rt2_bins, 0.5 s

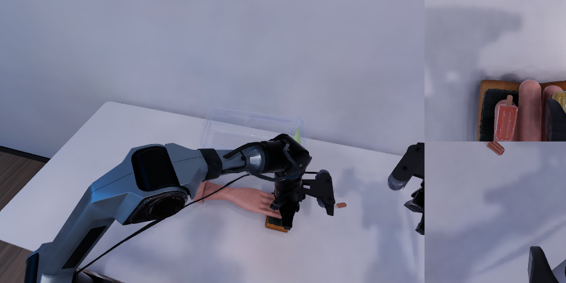R 330 -336 178, 33 -3 -94, 82 -48 31, 19. L 308 -107 54, 2 -22 -98, -100 -7 0, 12. Camera 2 5 603, 65 19 -74, 28 -96 0

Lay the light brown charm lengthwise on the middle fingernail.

0 128 128 128 128 128 128 205 128 128 128 130 130 130 185
